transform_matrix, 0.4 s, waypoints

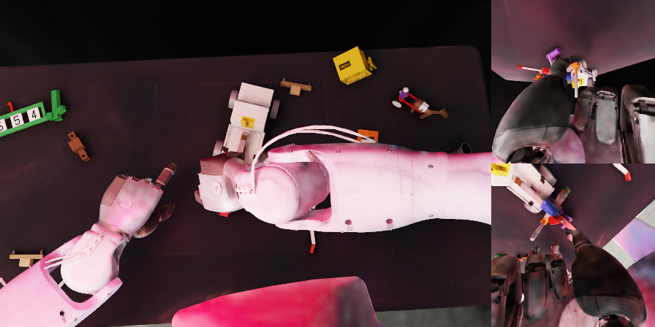R 356 42 171, 24 -7 -97, -39 -92 -3, 28, tips -52 -70 199, -47 -106 199, -28 -75 101, -8 -76 93, 11 -84 84. L 381 165 99, 33 -29 -90, 91 -16 39, 56, tips -55 63 198, -53 130 197, -28 79 97, -7 80 91, 12 87 82. Camera 240 24 946, 20 -2 -98, -11 -99 0
right matrix: 0.891 -0.388 0.238 0.356 -0.383 -0.921 -0.071 0.042 0.246 -0.028 -0.969 0.171; gripper: 0.028; thumb: -0.052 -0.070 0.199; index: -0.047 -0.106 0.199; middle: -0.028 -0.075 0.101; ring: -0.008 -0.076 0.093; little: 0.011 -0.084 0.084
left matrix: 0.256 0.907 0.334 0.381 0.944 -0.161 -0.287 0.165 -0.206 0.389 -0.898 0.099; gripper: 0.056; thumb: -0.055 0.063 0.198; index: -0.053 0.130 0.197; middle: -0.028 0.079 0.097; ring: -0.007 0.080 0.091; little: 0.012 0.087 0.082

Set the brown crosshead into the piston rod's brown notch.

right matrix: 0.890 -0.389 0.238 0.356 -0.383 -0.921 -0.071 0.043 0.247 -0.028 -0.969 0.171; gripper: 0.029; thumb: -0.052 -0.071 0.199; index: -0.047 -0.105 0.199
left matrix: 0.185 0.929 0.319 0.393 0.968 -0.117 -0.221 0.183 -0.169 0.350 -0.921 0.113; gripper: 0.061; middle: -0.028 0.079 0.096
